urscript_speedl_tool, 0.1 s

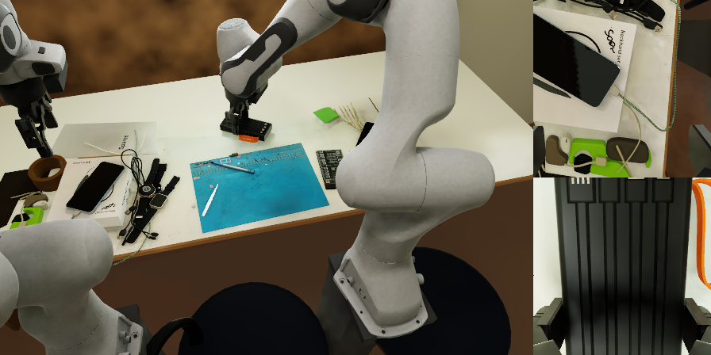R -82 820 912, 2 100 -3, -38 -2 -93, 65. L -437 546 561, -1 100 -5, 25 -5 -97, 85. Camera 849, 0 76 64, 100 0 0

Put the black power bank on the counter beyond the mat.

speedl(in_tool([-0.001, 0.002, 0.017, 0.00, 0.00, 0.00]), a=5) # right
rq_move(180) # right
speedl(in_tool([0.000, 0.000, 0.000, 0.00, 0.00, 0.00]), a=5) # left
rq_move(0) # left
